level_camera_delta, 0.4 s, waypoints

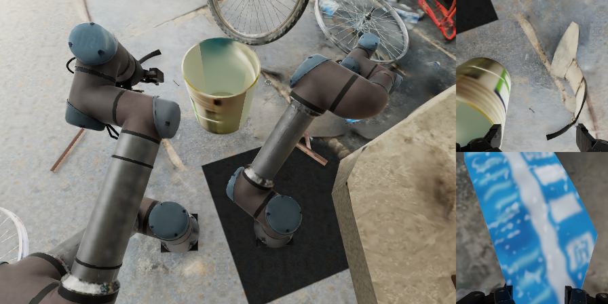R 557 1006 840, 0 100 -1, -99 0 -11, 53. L -255 603 543, -2 87 49, -100 0 -4, 87. Camera 1043, 1 89 45, 100 -1 0

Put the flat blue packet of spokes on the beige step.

R504491498501501500460
